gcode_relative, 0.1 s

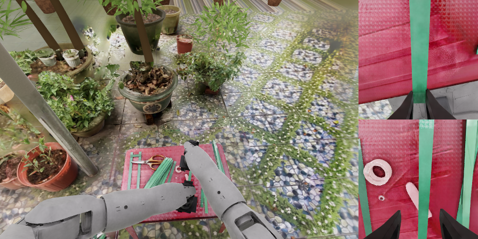R 579 -2 79, 0 -1 -100, -17 -99 1, 45. L 397 28 50, -1 0 -100, -18 -98 1, 14. Base. Camera 160 58 979, 66 0 -76, 0 -100 0

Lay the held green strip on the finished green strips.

T1 G91 G1 X0.0 Y0.0 Z0.0 A0.0 B0.0 C0.0 S44.7
T2 G91 G1 X1.1 Y0.1 Z0.6 A0.1 B-0.2 C0.1 S0.0
